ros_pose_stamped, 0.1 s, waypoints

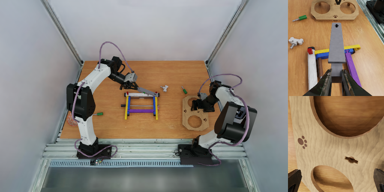R 244 -360 73, -1 17 -98, -2 -98 -17, 88. L 340 52 201, -20 -81 -55, -97 22 4, 14. Camera -107 4 858, 51 0 -86, 0 -100 0
right_pose: {position: {x: 0.2439, y: -0.3598, z: 0.0729}, orientation: {x: -0.996, y: 0.011, z: 0.006, w: 0.087}}
right_gripper: {position: 0.0877}
left_pose: {position: {x: 0.3403, y: 0.0515, z: 0.2007}, orientation: {x: 0.556, y: -0.682, z: 0.283, w: 0.381}}
left_gripper: {position: 0.0135}

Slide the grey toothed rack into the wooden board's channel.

right_pose: {position: {x: 0.2493, y: -0.3630, z: 0.0819}, orientation: {x: -0.986, y: -0.134, z: -0.022, w: 0.099}}
right_gripper: {position: 0.0866}
left_pose: {position: {x: 0.3408, y: 0.0512, z: 0.2017}, orientation: {x: 0.557, y: -0.682, z: 0.284, w: 0.378}}
left_gripper: {position: 0.0000}
